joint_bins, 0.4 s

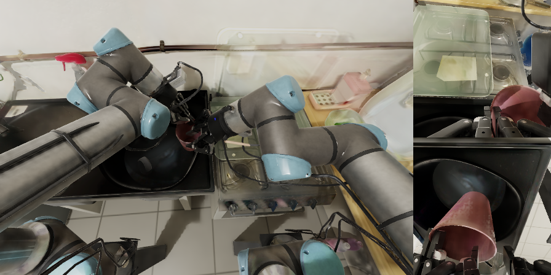R joints 95 -111 126 -118 -51 -84, 344 20 278, 12 64 -76, -99 0 -15, 36. L joints 57 -91 110 -123 -121 -130, 429 22 259, -11 -54 -83, -99 0 14, 7. Camera 77 -2 745, 50 -5 -86, -5 -100 3

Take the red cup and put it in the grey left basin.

117 129 108 156 130 113 105 155 113 140 147 123 158 0
